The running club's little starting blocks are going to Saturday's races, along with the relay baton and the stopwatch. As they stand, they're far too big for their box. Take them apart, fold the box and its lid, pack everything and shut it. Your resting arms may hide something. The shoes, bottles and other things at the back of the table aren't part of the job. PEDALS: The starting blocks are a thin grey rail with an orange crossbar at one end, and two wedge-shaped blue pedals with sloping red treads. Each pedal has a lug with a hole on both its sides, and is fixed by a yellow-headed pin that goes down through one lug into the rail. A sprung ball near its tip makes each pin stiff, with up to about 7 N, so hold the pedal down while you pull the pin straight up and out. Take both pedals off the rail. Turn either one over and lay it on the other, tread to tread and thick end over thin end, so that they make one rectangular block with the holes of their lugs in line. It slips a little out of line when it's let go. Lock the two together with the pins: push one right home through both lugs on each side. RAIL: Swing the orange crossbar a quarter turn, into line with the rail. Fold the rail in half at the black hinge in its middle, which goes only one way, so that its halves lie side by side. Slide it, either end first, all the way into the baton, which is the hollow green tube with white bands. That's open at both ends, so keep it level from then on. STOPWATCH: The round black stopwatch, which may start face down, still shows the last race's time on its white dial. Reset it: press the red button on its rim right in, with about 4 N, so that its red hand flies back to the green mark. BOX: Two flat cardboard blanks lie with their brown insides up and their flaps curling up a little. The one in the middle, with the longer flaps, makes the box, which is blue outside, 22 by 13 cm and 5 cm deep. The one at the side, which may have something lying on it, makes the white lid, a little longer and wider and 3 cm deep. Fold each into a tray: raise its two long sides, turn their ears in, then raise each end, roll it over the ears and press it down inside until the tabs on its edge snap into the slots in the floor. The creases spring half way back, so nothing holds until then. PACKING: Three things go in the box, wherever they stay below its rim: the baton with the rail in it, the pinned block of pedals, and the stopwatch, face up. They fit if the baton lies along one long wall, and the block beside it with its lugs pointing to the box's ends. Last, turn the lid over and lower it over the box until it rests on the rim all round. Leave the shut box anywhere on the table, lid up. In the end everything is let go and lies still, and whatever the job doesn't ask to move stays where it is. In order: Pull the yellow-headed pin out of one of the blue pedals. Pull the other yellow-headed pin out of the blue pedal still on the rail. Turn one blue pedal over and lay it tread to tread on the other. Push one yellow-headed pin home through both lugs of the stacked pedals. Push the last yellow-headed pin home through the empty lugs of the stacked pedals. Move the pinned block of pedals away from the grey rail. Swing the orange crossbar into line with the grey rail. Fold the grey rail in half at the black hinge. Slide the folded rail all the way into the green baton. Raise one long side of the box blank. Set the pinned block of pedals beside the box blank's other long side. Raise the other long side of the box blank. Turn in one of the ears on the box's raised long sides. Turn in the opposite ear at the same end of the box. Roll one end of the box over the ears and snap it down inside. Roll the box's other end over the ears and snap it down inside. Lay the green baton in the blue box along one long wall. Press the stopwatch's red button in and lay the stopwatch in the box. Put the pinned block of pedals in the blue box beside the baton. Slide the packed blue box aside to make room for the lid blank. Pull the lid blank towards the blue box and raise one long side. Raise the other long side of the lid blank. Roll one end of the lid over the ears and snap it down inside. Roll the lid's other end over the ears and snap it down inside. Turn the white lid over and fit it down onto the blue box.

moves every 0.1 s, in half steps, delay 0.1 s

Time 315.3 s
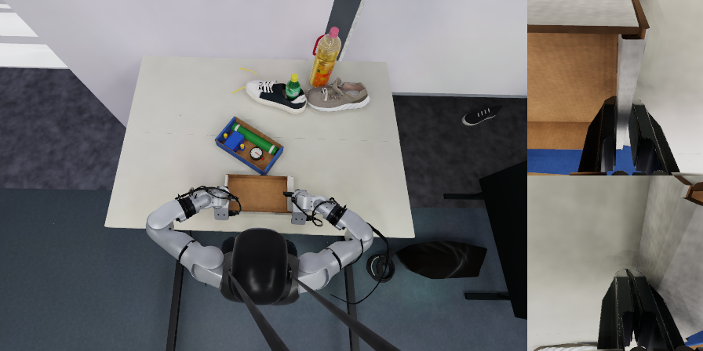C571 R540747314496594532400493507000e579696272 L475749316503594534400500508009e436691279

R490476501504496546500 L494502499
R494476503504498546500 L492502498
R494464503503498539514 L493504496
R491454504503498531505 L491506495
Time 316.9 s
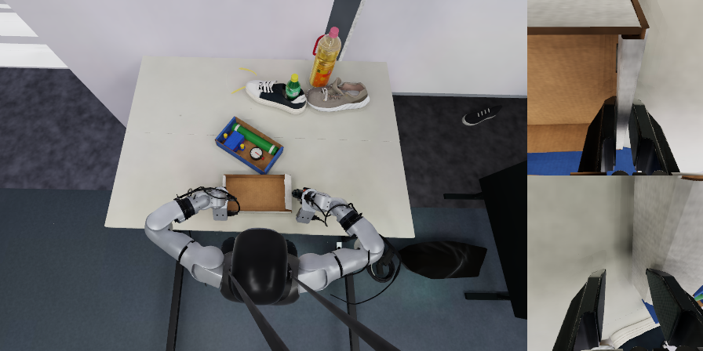C571 R539742316470588536407464511033e584693265 L472749316499594534400497505009e436690278

R459504491499488502500 L517504494498506495492
R461498492501488507500 L519504495498506495492
R460498489499488511500 L519504495498506495492
R461498487498488512500 L519504495498506495492
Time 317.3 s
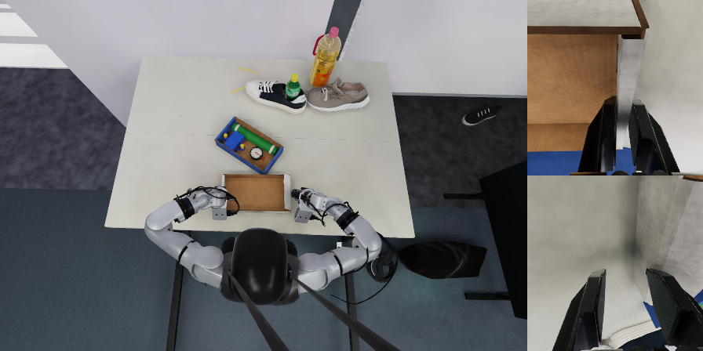C571 R539743316475590537405469510033e583694266 L471749317498594534400496505009e436690278

R461498487498488512500 L520504493498506495492
R461498487498488512500 L520504493497506494492
R461498487498488512500 L520504493497506494492
R461498487498488512500 L520504493497506494492
R461498487498488512500 L520504493497506494492
R479496488499488513500 L520504493497506494492
R497494489498488515500 L520504493497506494492
R508492491499488518500 L520504493498506492492
R518488496501490514500 L519504495499504493492
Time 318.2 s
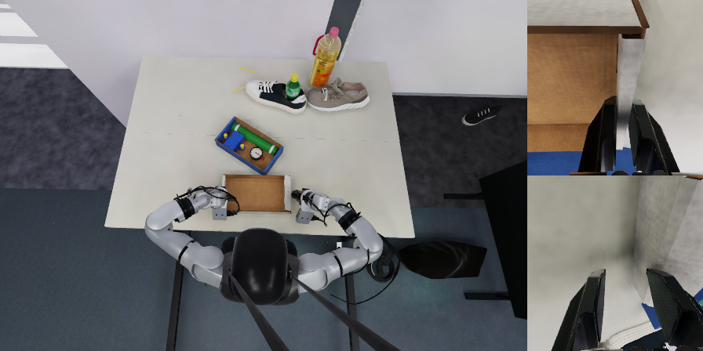C571 R540743315470589535407465508034e584693265 L472749316499594533400497506009e436690278

R507482499500494512500 L514504496
R495476502501496510500 L507504495
R482474504501498507500 L502504497
R475472504502498508500 L502504497
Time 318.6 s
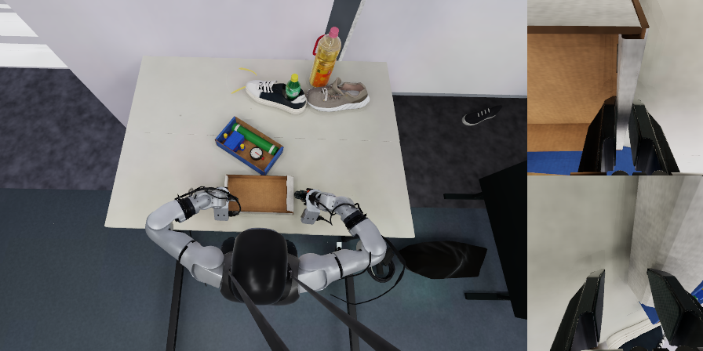C571 R541741315463587533409459505035e584691263 L474749316503594533400500507009e436691279

R474480501 L499504497
R475490500 L499504497
R474496501 L499504497
R477500501 L499504497
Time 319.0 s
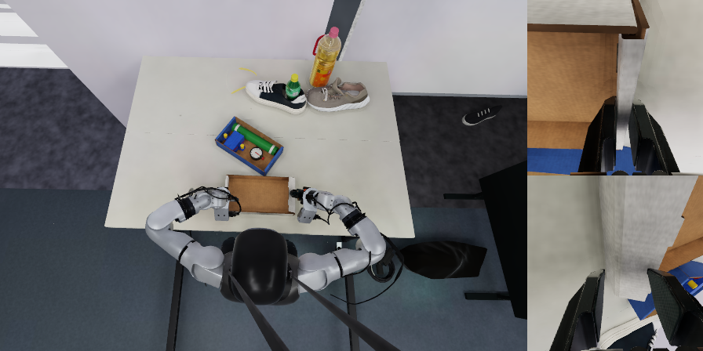C571 R537738315460585534410456504036e584690264 L475749316503594533400501508009e436691279

R486502501 L499504497
R491508500 L499504497
R493512501499500497500 L499504497
R496514500 L499504497
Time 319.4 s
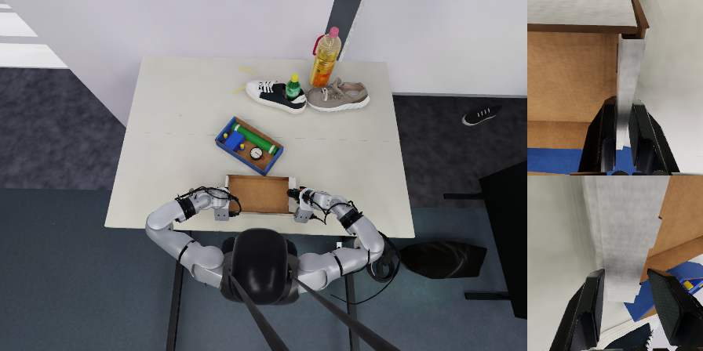C571 R534737315460585534410456504036e583692266 L475749316503594533400501508009e436691279

R499520497498500495500 L499504497
R500524496498500495500 L499504497
R499524497498500495500 L499504497
R498520495 L499504497
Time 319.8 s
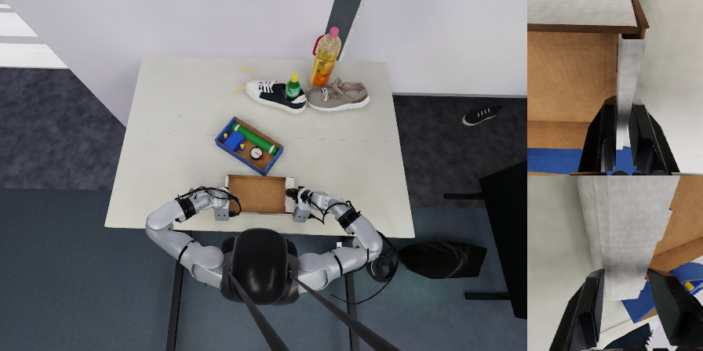C571 R533739316461585535410457503036e583693266 L475749316503594533400501508009e436691279

R498518492 L499504497
R499518490495500497500 L499504497
R499518490495500497500 L499504497
R499518490 L499504497
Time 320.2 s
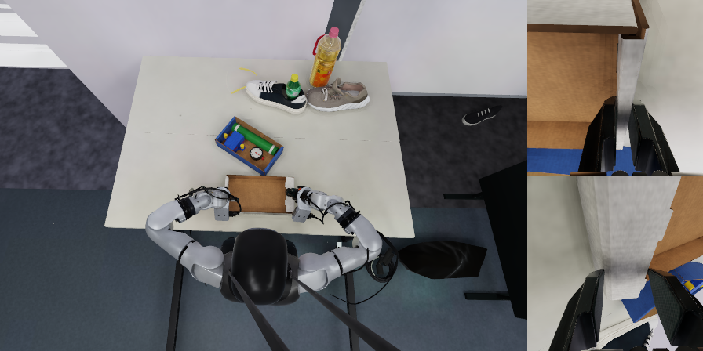C571 R533739316461585536410457503036e583693266 L475749316503594533400500507009e436691279

R499518490494500499500 L499504497
R499518490 L499504497
R499518490 L499504497
R500512488 L499504497
R502506488 L499504497
R504506489 L499504497
R504504489 L499504497
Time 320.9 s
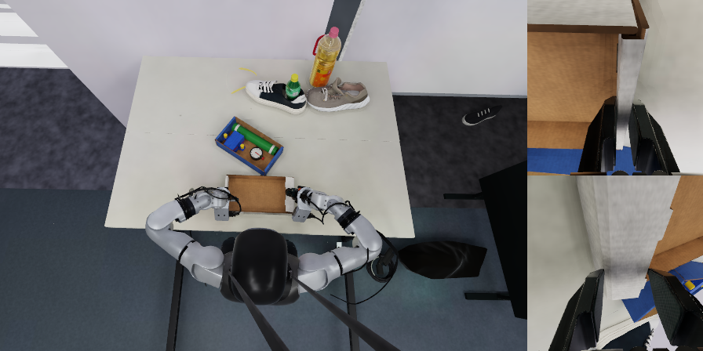C571 R533739316461585536410457504036e583693266 L475749316503594533400500507009e436691279

R506504490 L499504497
R507504492 L499504497
R506504494 L499504497
R505504496 L499504497
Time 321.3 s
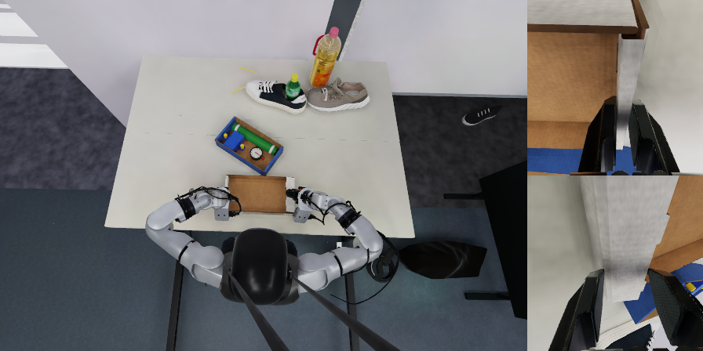C571 R534739315461585535410457504036e583692266 L475749316503594533400501507009e436691279

R505510496497500496495 L499504497
R504514497498500495495 L499504497
R502520497499500490494 L499504497
R500524496498500487504 L499504497
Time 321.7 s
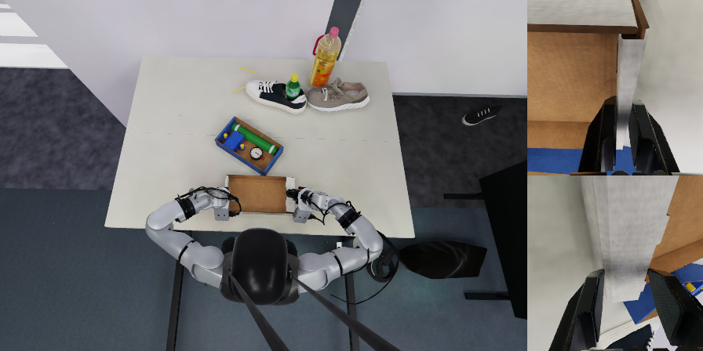C571 R533739315461585535410457504036e583692266 L475749316503594533400501507009e436691279

R502528497497500485490 L499504497
R501534494495500484490 L499504497
R502532492495500488490 L499504497
R502528488493500492495 L500504496
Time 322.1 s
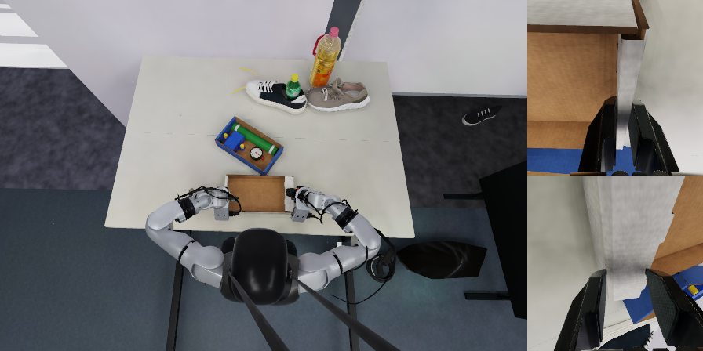C571 R533739317467587537407464503030e582693268 L474749316503594534400500506009e436691279

R499526481491500495500e496514503 L500504496
R501522482493500496500 L500504496
R499522481492498498500 L500504496
R499522481492498498500 L500504496
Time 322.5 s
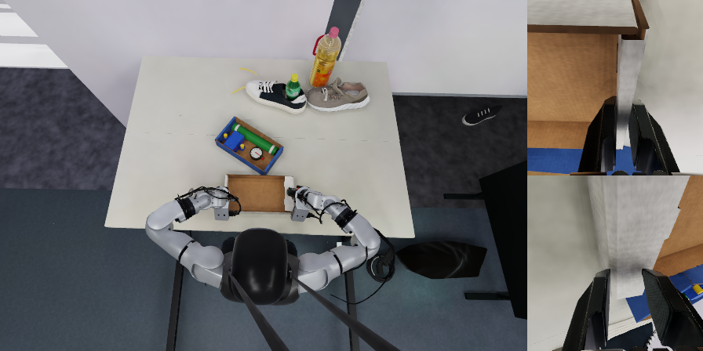C571 R534740317469587538406465504026e582694268 L474749316503594534400500506009e436691279

R499522481492498498500 L501504494
R499522481492496498500 L501504494
R499522481490496497500 L501504494
R499522481490496497500 L500504496
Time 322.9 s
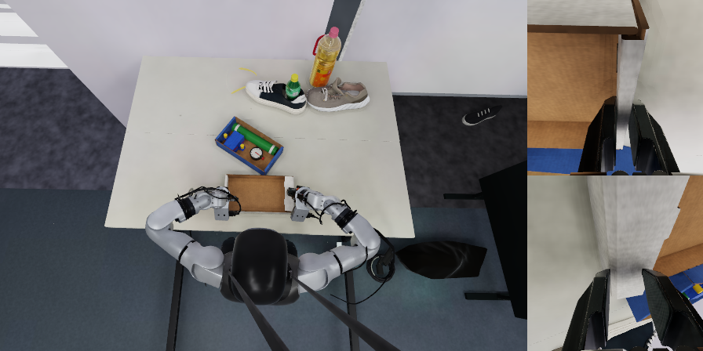C571 R534740317469587538406465504026e582694268 L474749316503594534400500506009e436691279

R499516481490496497500 L501504494
R501508482492498498500 L500504496
R501502482492498498500 L500504496
R501494482492496498500 L500504496
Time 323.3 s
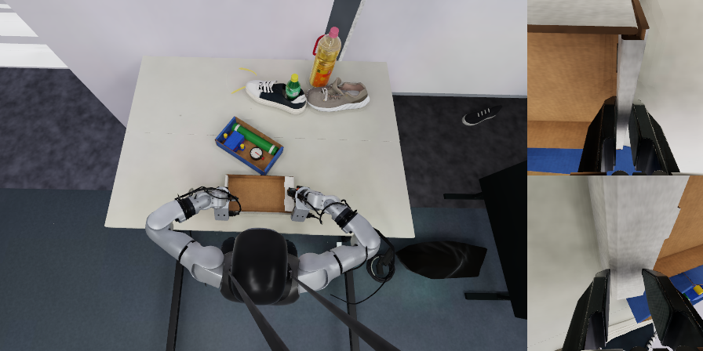C571 R534740317470588537406465505026e582694268 L474749316503594534400500507009e436691279

R500496488494496485500 L500504496
R499500493496498470500 L499504497
R499504497498500462500 L499504497
R500508496498500460500 L500504496
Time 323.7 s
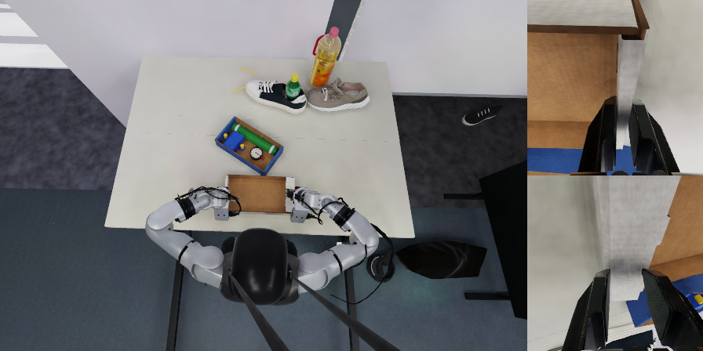C571 R533739315478591534403476503026e581693270 L474749316503594534400500508009e436691279

R506508497499502469500 L500504496
R509508496498502483500 L499502497
R512506495499502490508 L499504497
R511506497499500490508 L500504496
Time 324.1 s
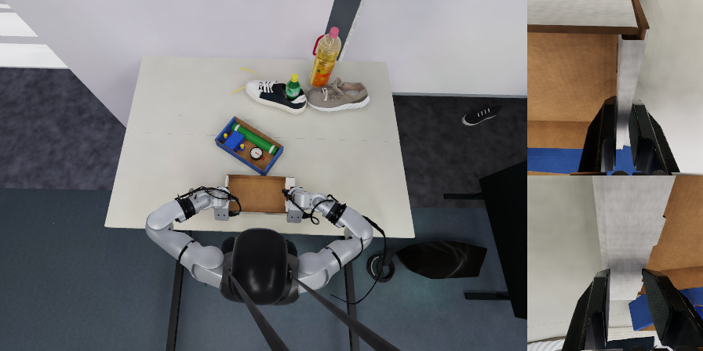C571 R533740315491594534401489504028e578694274 L475749316503594534400500508009e436691279

R508510498497500496500 L499504497
R503512499501500503500 L499504497
R503514499501500507500 L499504497
R502514501501500510500 L499504497
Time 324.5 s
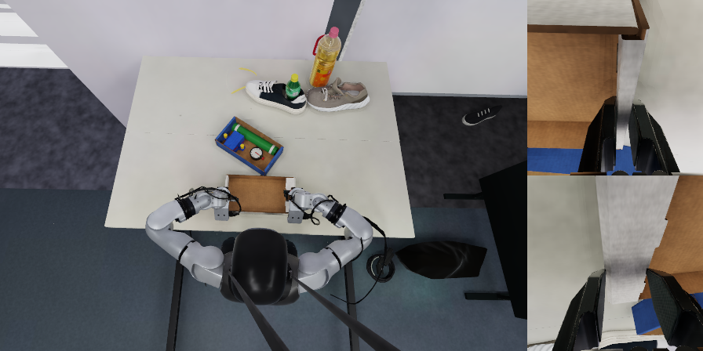C571 R534741315491594533401489504034e578695274 L475749316503594534400500508009e436691279

R498516499499500513495 L499504497
R495518497499500518495 L499504497
R498508499501498510500 L499502497
L499504497
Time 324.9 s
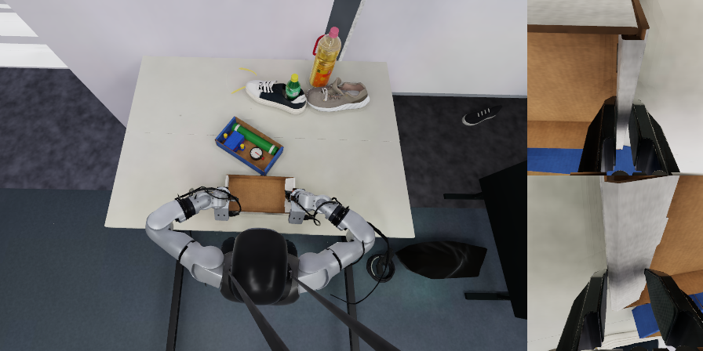C571 R534743314484593533402481505031e580695272 L475749316503594534400500508009e436691279

L497504496
L499504497
L499504497
L499504497
L499504497
L499504497
R500508500499500497490 L499504497
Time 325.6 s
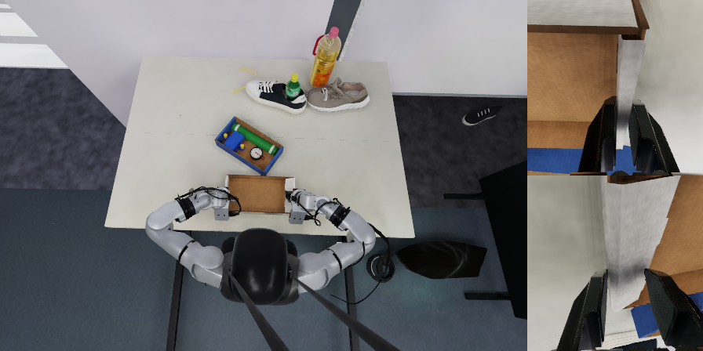C571 R534743314483593533402480504030e580695271 L475749316503594534400500508009e436691279

R500514500499500493490 L499504497
R500514500498500495494 L499502497
R503514499498500487493 L499504497
R505516496498500478494 L499504497
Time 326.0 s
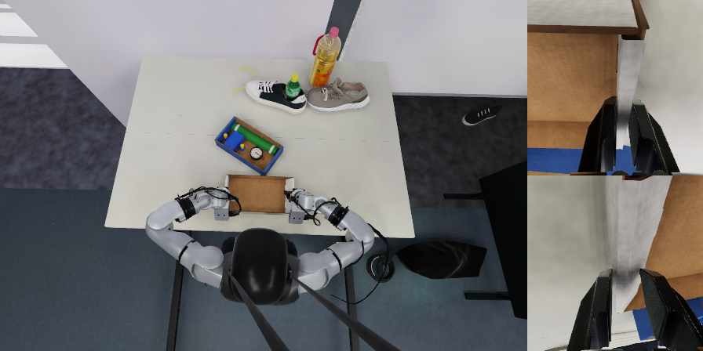C571 R534745315486593534401484504022e579696272 L475749316503594534400500508009e436691279

R505514496497500480495 L499504497
R505512496498500483500 L499504497
R507508495496500482500 L499504497
R507508495497500485491 L499504497
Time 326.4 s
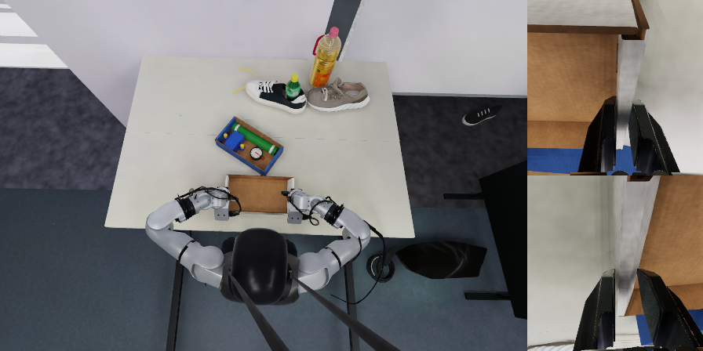C571 R535746315496594534400494504018e577697274 L475749316503594534400500508009e436691279

R506506494497500489492 L500504496
R503504495498500495486 L499502497
R502502497498498495488 L499500497
R497502496497498496492 L498500499
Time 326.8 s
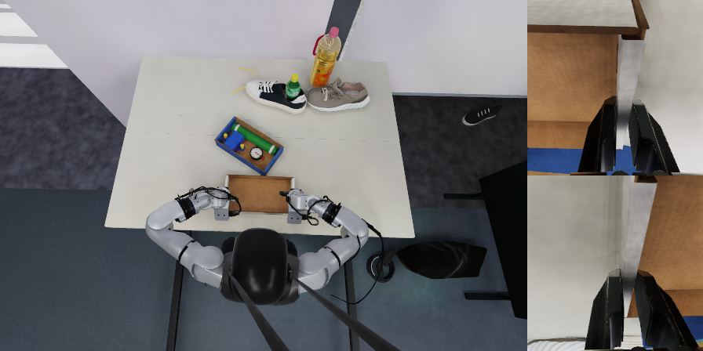C571 R536747315501594534400500505009e576698276 L475749316503594534400500508009e436691279

R496502495498498499493 L498498499500500500492
R497502496498498499493
R497502496497498501493
R497502496
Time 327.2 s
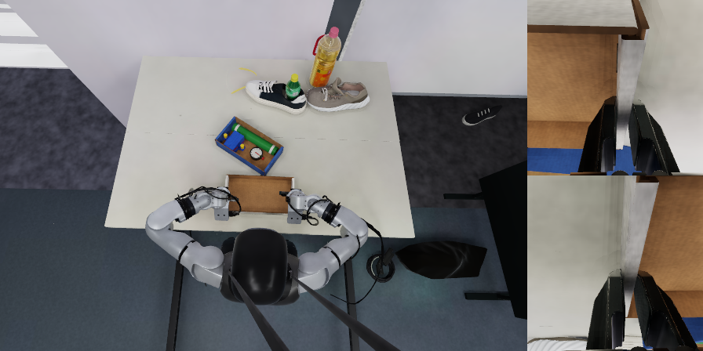C571 R536747315503594534400501505008e576698276 L475749316503594534400500508009e436691279

R497502496
hold
R499502497500500500514
R499502497500500500508
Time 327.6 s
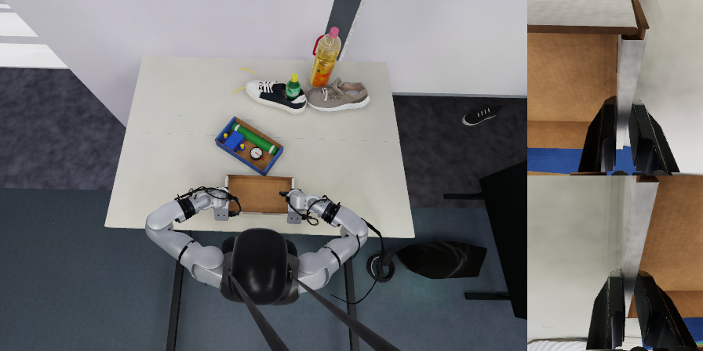C571 R535747315502594533400501505009e576698276 L474749316503594534400500508009e436691279

R500500500500500500505
R504496505
R504496505
R504496505
R504496505503502499514
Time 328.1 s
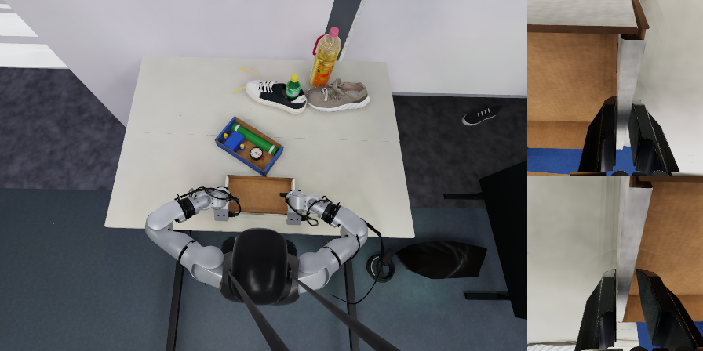C571 R535747314501595532400500503017e576698276 L475749316503594533400500509009e436691279

R504496505503502499514
R503498504503502499508
R503498504
hold
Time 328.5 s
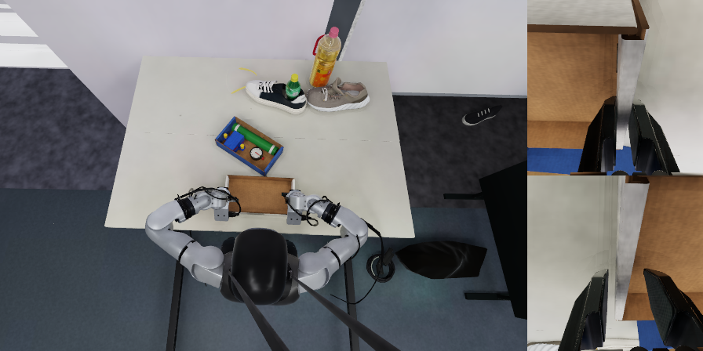C571 R535747314501595532400500504029e576698276 L475749316503594533400501509009e436691279

hold
R503470495
R502442488
R499422481
